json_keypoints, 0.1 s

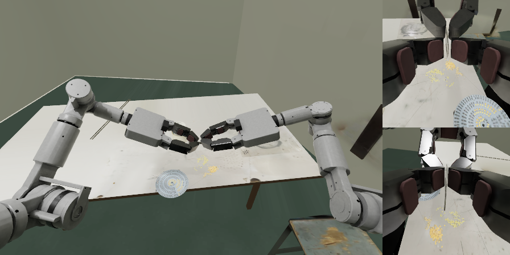R 611 -38 155, 1 94 -35, 100 -2 0, 14. L 611 -22 140, -1 -91 -42, -100 1 0, 12. Base. Camera 59 2 660, 79 0 -62, 0 -100 -1
{"right": {"points": [609.1, -150.4, 197.1, 594.0, -37.7, 155.3, 627.6, -38.3, 155.2]}, "left": {"points": [611.9, 86.9, 190.3, 594.8, -21.6, 139.6, 626.4, -22.0, 139.5]}, "base": [0.0, 0.0, 0.000]}

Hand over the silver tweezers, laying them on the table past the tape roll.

{"right": {"points": [608.8, -150.1, 197.4, 593.9, -37.3, 155.8, 627.4, -37.9, 155.7]}, "left": {"points": [611.3, 85.7, 190.9, 598.6, -23.0, 140.4, 621.1, -23.3, 140.4]}}
